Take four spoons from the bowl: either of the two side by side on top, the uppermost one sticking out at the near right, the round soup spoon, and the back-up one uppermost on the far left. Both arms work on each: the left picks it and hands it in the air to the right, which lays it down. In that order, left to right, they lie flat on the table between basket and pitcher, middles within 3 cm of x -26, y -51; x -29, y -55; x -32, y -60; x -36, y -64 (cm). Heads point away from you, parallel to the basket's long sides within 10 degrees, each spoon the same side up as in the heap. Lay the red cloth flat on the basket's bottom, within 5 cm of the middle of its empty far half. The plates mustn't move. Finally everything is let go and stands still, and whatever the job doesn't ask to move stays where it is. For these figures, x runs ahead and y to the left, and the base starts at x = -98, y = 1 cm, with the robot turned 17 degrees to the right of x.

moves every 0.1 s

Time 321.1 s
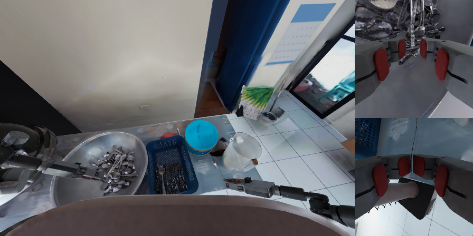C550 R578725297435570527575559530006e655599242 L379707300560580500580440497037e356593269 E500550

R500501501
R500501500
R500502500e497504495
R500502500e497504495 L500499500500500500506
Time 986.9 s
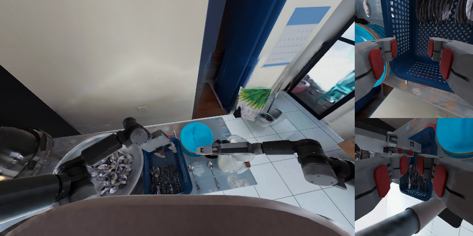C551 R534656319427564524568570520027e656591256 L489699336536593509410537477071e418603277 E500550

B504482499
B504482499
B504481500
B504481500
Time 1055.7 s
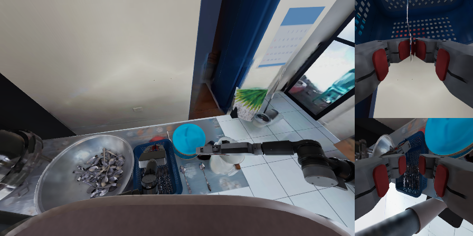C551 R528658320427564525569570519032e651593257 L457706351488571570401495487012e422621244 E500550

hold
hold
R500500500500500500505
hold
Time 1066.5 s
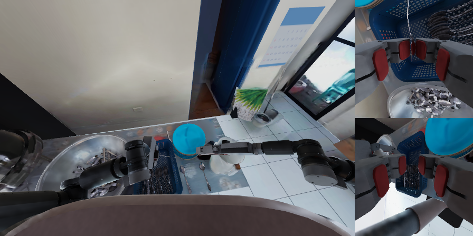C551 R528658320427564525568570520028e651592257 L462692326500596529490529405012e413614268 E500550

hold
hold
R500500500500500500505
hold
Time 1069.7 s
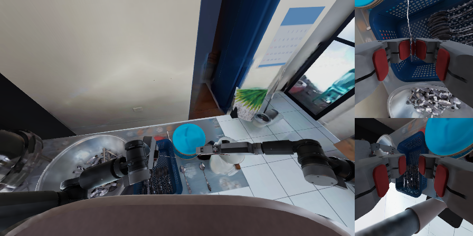C551 R528659320428565525569571516031e650592258 L462692326500596529490529405012e413614268 E500550

R491497500488511499500
R489496500486511499500
R488497499486510499506e481510519
R487494501487511500500
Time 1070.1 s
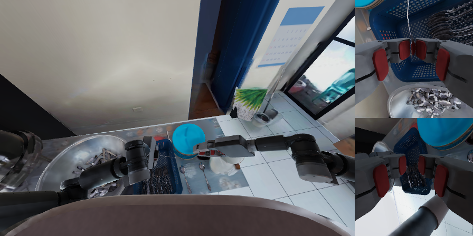C551 R524658320433571523571570489029e644594266 L462692326500596529490529405012e413614268 E500550

R487494501486512500500
R487495501486512499507
R486494501487511499500e465519515
R487494501486511500500e462520512
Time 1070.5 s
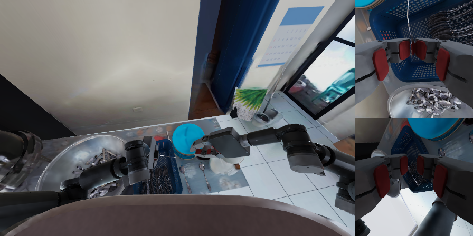C551 R519657320438577518567563462029e632599274 L462692326500596529490529405012e413614268 E500550

R485494500485512501506
R487495501486512499500
R487495501487511499500
R487495501487511499500e466505512
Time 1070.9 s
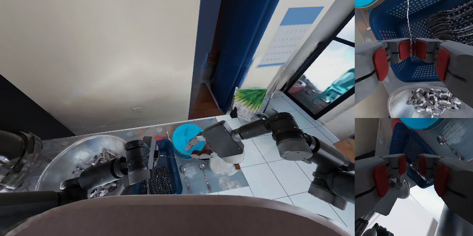C551 R515655320442581512559551438033e621600280 L462692326500596529490529405012e413614268 E500550

R488496501486511499500e464506510
R484494500486511501500
R488495501486512500500
R493497500492507499500
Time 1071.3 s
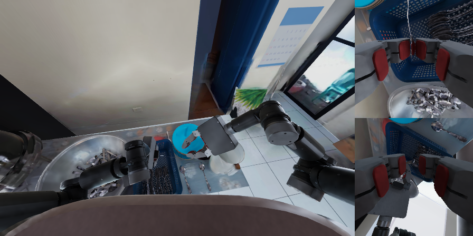C551 R510654320444583505548537421033e610600284 L462692326500596529490529405012e413614268 E500550

R493497501493505499500
R492497501490508500500e480498505
R493497501491508500500e481500503
R492497499492506500500
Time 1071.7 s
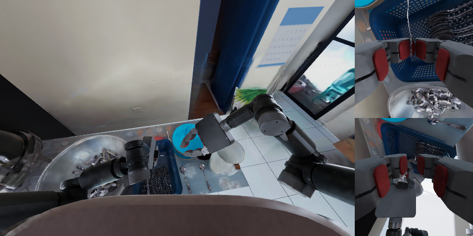C551 R507653320445584500539526412029e603598287 L462692326500596529490529405012e413614268 E500550

R493497500492506499500
R493497501493506499500
R494498501494505500500
R495498500494505500500
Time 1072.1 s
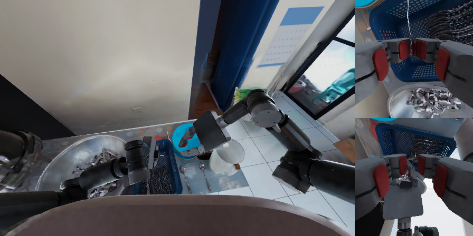C551 R505653320446584496532517407028e599596288 L462692326500596529490529405012e413614268 E500550

R496499500495505500506
R496499500495504500500
R496499500495503500500
R496498500496503500505
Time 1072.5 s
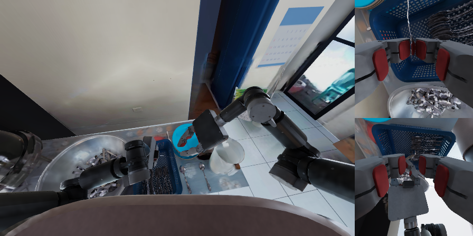C551 R503652320446584493526508404033e596594290 L462692326500596529490529405012e413614268 E500550

R497498500497503499500
R498499500498502499500
R498499500497502500505
R498499500497503500500
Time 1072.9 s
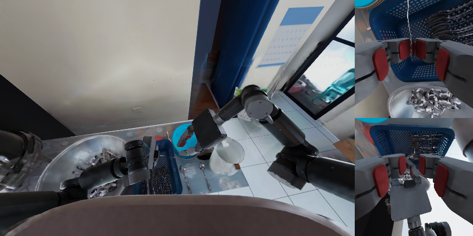C551 R502652320446584491523504403033e595593290 L462692326500596529490529405012e413614268 E500550

R497499501497503500500
R497499500497502500500
R498499500497502500500
R497499500497503500500
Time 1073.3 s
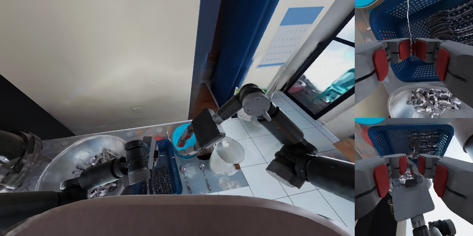C551 R501652320446583489518499402028e593592291 L462692326500596529490529405012e413614268 E500550

R497499500497503500500
R498499500497502500505
R498499500497502500500
R498499500498502500500
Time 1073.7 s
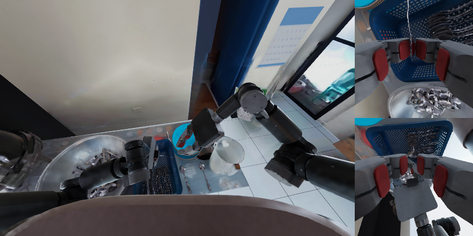C551 R500652320446583488515495401030e592592291 L462692326500596529490529405012e413614268 E500550

R499499500499501500506
hold
hold
R500500501500500500505
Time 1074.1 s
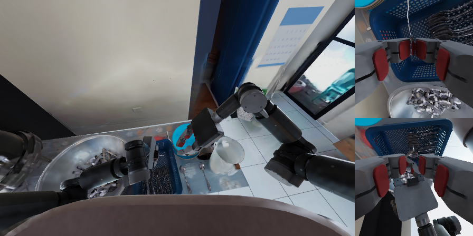C551 R500652320446583488514494401032e592591291 L462692326500596529490529405012e413614268 E500550

hold
hold
hold
hold
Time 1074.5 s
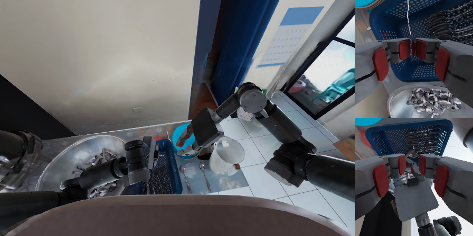C551 R500652320446583488514494401030e592591291 L462692326500596529490529405012e413614268 E500550

hold
hold
hold
hold
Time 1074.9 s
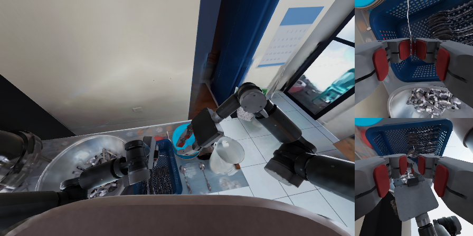C551 R500652320446583488514494401029e592591291 L462692326500596529490529405012e413614268 E500550

hold
hold
hold
hold
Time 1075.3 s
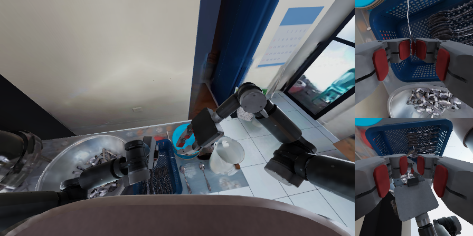C551 R500652320446583488514494401030e592591291 L462692326500596529490529405012e413614268 E500550

R500500500500500500505
hold
hold
R500499500500500500506
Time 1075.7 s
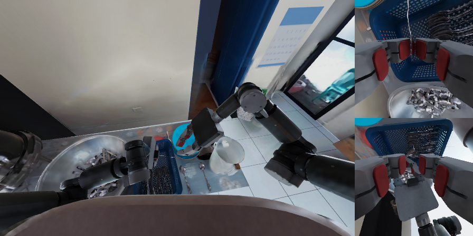C551 R500652320445583488514494401033e592591291 L462692326500596529490529405012e413614268 E500550

hold
hold
R500500499500500500505
hold
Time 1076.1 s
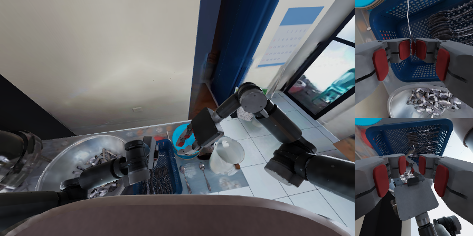C551 R500651320445583488514495401030e592591291 L462692326500596529490529405012e413614268 E500550

hold
R500500500500500499505
hold
hold
